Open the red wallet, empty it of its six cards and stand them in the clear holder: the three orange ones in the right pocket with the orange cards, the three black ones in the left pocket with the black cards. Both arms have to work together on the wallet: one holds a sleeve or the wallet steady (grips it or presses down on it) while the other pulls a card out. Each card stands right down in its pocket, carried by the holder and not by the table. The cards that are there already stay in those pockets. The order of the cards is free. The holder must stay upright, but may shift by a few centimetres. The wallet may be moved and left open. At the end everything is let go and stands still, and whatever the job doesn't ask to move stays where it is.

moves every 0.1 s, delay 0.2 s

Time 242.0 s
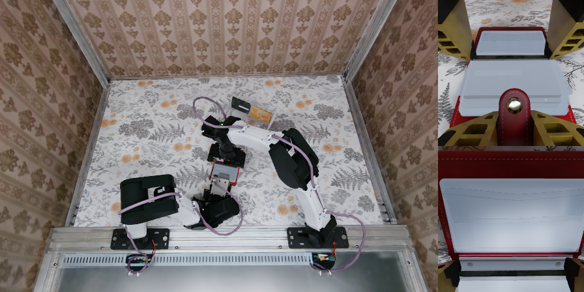C560 R498735364497600500598503478084 L495735347520541589597503476021

R501495514
R500496512
R500496512
R500496512
R500496510
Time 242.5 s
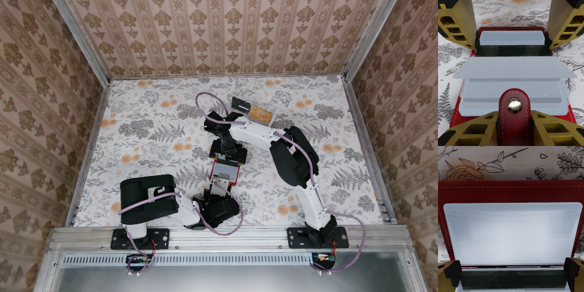C560 R500734368497600500597503477084 L495735347520541589597503476021

R499496507
R498497505
R498497504
R498497505
R498497504
R498496505 L502500500
R498497504
R498496504 L502500499
R498497504 L502500499
R498497505 L502500499
R498497504
R498497504
R499496510
R501495515
R502494520
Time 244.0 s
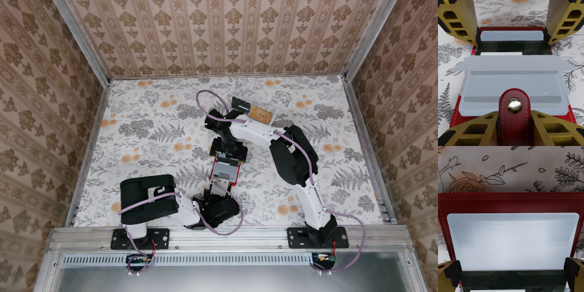C560 R500734370497600500597503478084 L495735347520541589597503476021

R503494521
R503495522
R503495522
R504494523
R504494524
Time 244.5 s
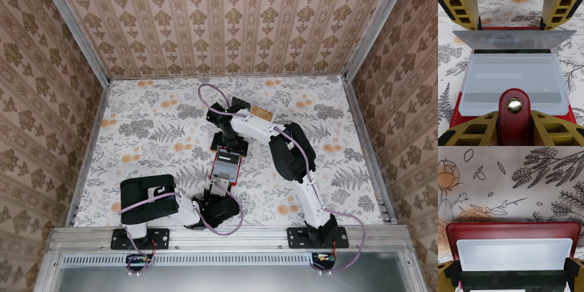C560 R501734376497600500597503477084 L495735347520541589597503476021

R505483520505500497500
R506474516510501495500
R507466512514502492500
R506456514517503492500
R502450518522504493500
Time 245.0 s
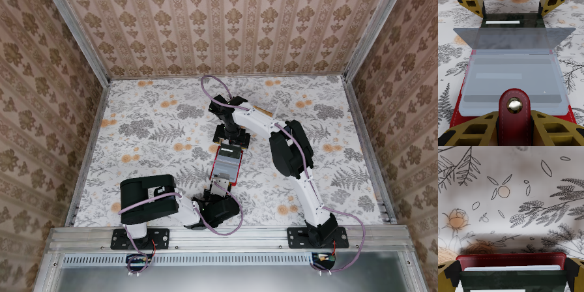C560 R505732384501600504597500476084 L495735347520541589597503476021

R498446523526505494500
R498445526528506494500
R497447530529506495500
R497449532530507495500
R496448533531507496500
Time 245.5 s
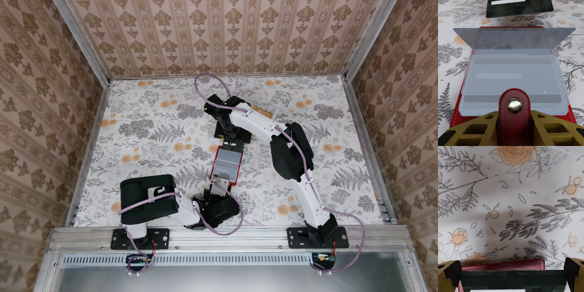C560 R507725389515596523596491474084 L495735347520541589597503476021

R495445535532507496500
R494445535533506497500
R494445535533506496500
R495448533533506496500
R495451533532506496500
